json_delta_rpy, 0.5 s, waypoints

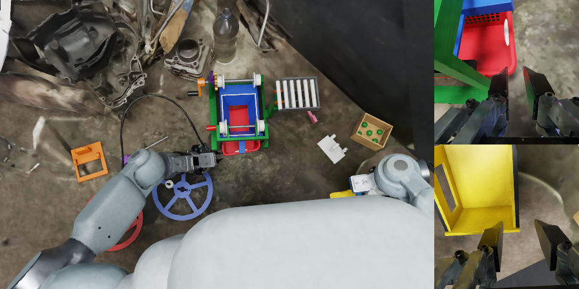R 169 -436 134, 1 -26 -97, 100 3 0, 34. L 309 19 82, 18 -68 -71, -97 -3 -22, 16. Camera 104 48 1194, 22 -2 -98, -9 -100 0

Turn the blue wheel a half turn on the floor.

{"right": {"position": {"x": 0.2, "y": -0.1, "z": 0.2}, "grip": 0.35}, "left": {"position": {"x": -36.5, "y": 33.8, "z": 0.5}, "rotation": {"roll": 13.2, "pitch": -1.6, "yaw": -16.6}, "grip": 0.40}}
